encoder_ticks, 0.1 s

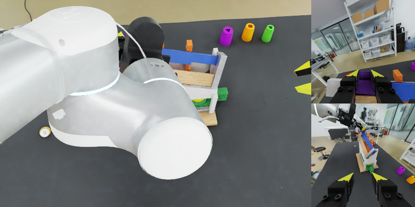R joints -26 -20 36 111 -10 49 -65, 592 -274 225, 18 77 -61, 97 -23 0, 38. L joints -41 -47 16 92 105 39 -79, 688 92 274, 90 18 -40, 5 -95 -30, 26. Camera 182 68 842, 52 -3 -85, -7 -100 0
1747,1824,2462,3315,1934,2608,1311,38,1582,1519,2230,3097,3241,2492,1147,26

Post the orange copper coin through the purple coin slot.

1747,1824,2462,3315,1934,2608,1311,38,1570,1528,2229,3107,3233,2481,1153,26
